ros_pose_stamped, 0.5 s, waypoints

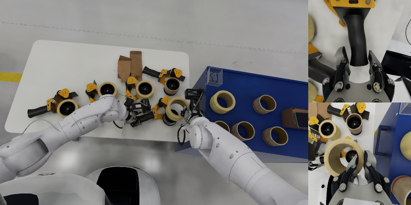R 392 -428 194, 66 0 -75, -2 -100 -3, 15. L 375 -201 39, -1 -52 -85, -97 -21 14, 54. Camera 154 -205 934, 34 -8 -94, -3 -100 8
right_pose: {position: {x: 0.3917, y: -0.4277, z: 0.1938}, orientation: {x: -0.935, y: 0.017, z: -0.355, w: 0.009}}
right_gripper: {position: 0.0152}
left_pose: {position: {x: 0.3753, y: -0.2011, z: 0.0387}, orientation: {x: 0.761, y: -0.589, z: 0.164, w: 0.216}}
left_gripper: {position: 0.0541}

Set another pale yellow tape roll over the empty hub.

right_pose: {position: {x: 0.3899, y: -0.4217, z: 0.1578}, orientation: {x: -0.937, y: -0.012, z: -0.349, w: 0.021}}
right_gripper: {position: 0.0000}
left_pose: {position: {x: 0.3754, y: -0.2009, z: 0.0385}, orientation: {x: 0.761, y: -0.590, z: 0.165, w: 0.216}}
left_gripper: {position: 0.0131}
